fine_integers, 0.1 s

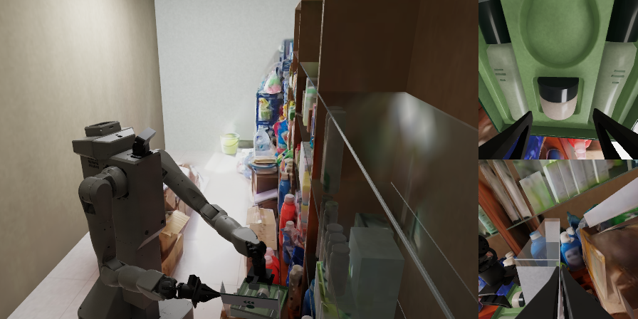R 673 -244 529, 95 31 4, 30 -87 -40, 3. L 733 32 385, 5 8 -100, -98 -17 -7, 75. Base. Head 23 28. Camera 1306 -1213 1518, -45 82 -34, 87 48 0
67340,-24446,52868,-18734,972,-18314,345,73336,3158,38528,-23319,19577,174,7465,0,0,0,4092,4872

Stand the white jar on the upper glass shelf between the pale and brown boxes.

67508,-24944,52403,-18600,1249,-18109,0,73088,3247,36551,-23674,19836,1002,7401,-4,8,5,4091,4873
